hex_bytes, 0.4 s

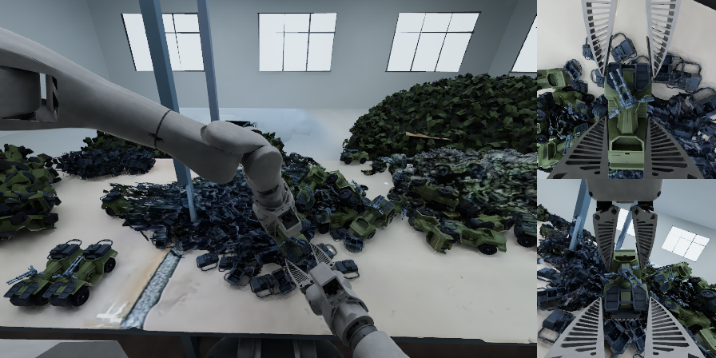R 93 470 444, -30 20 93, 85 -38 35, 72. L 44 426 512, 19 87 46, -85 39 -37, 62. Base. Camera 605, 0 46 89, 100 0 0

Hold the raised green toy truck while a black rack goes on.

800800800800800800BD48168069807FA8087FF7E1800800800
